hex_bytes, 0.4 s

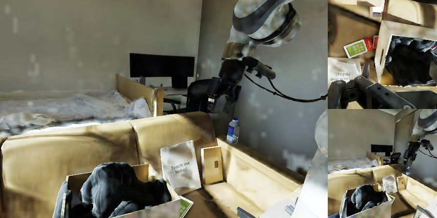R 188 160 525, -24 97 -10, -78 -25 -57, 88. Camera 762, 1 28 96, 100 -2 0

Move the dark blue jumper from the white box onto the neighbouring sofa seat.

56DBE4A5691582A83A000
